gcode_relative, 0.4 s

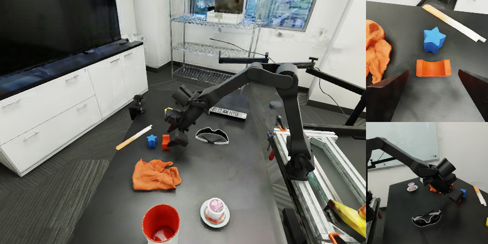R 474 -119 40, 61 8 -79, 13 -99 0, 83. Camera 366 475 581, 7 -79 -61, -100 -9 0

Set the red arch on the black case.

G91 G1 X11.0 Y1.9 Z-16.7 A0.0 B-0.1 C0.7 S83.4
